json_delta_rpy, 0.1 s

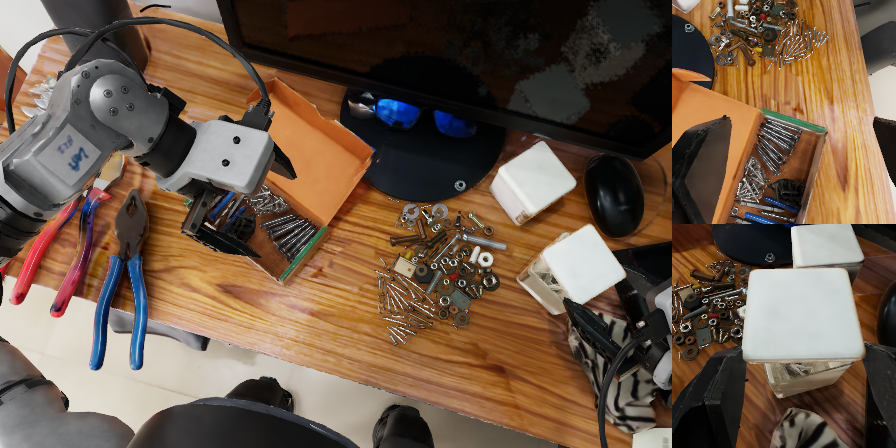R 281 -229 89, 58 63 -52, 72 -69 -3, 63. L 252 102 148, -7 -70 -71, -100 8 2, 79. Camera 110 -4 669, 27 8 -96, 28 -96 0

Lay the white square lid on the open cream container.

{"right": {"position": {"x": 0.4, "y": -0.3, "z": -6.0}, "grip": 0.28}, "left": {"grip": 1.00}}
